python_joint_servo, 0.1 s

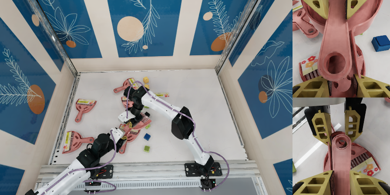R joints 49 132 126 -81 -37 -84, 225 108 129, -43 43 -79, 71 71 -1, 17. L joints -40 24 7 -13 2 3, 179 145 79, 63 -58 -51, -68 -73 -1, 23. Camera -140 6 974, 55 0 -84, -2 -100 -1
right.servo_j([0.861, 2.308, 2.196, -1.405, -0.649, -1.470])
right.gripper.move(0.017)
left.servo_j([-0.704, 0.423, 0.123, -0.234, 0.031, 0.050])
left.gripper.move(0.023)

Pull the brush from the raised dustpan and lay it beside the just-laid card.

right.servo_j([0.777, 2.252, 2.194, -1.447, -0.655, -1.482])
right.gripper.move(0.000)
left.servo_j([-0.711, 0.421, 0.115, -0.250, 0.026, 0.049])
left.gripper.move(0.000)
